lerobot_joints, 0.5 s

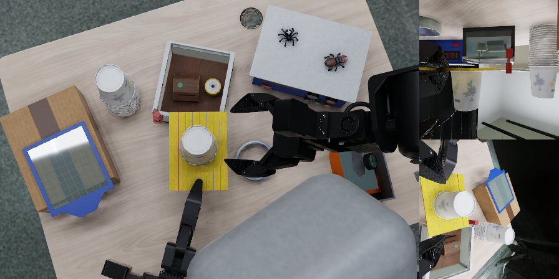R joints -58 -66 99 -131 -54 18 -8, 310 -34 212, 32 69 -64, 91 -42 0, 81. L joints 29 19 -29 -83 90 -2 -45, 253 41 111, 84 -54 0, 0 1 100, 4. Camera 157 50 1233, 15 -5 -99, -31 -95 0
{"right_j1.pos": -58.0, "right_j2.pos": -65.7, "right_j3.pos": 99.4, "right_j4.pos": -130.8, "right_j5.pos": -53.9, "right_j6.pos": 18.4, "right_j7.pos": -8.1, "right_grip.pos": 88, "left_j1.pos": 28.6, "left_j2.pos": 18.8, "left_j3.pos": -29.1, "left_j4.pos": -83.0, "left_j5.pos": 90.4, "left_j6.pos": -2.1, "left_j7.pos": -45.0, "left_grip.pos": 4}

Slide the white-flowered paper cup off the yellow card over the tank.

{"right_j1.pos": -58.0, "right_j2.pos": -65.7, "right_j3.pos": 99.4, "right_j4.pos": -130.8, "right_j5.pos": -53.9, "right_j6.pos": 18.4, "right_j7.pos": -8.1, "right_grip.pos": 88, "left_j1.pos": 25.7, "left_j2.pos": 18.4, "left_j3.pos": -29.9, "left_j4.pos": -81.7, "left_j5.pos": 89.9, "left_j6.pos": -0.6, "left_j7.pos": -43.8, "left_grip.pos": 0}
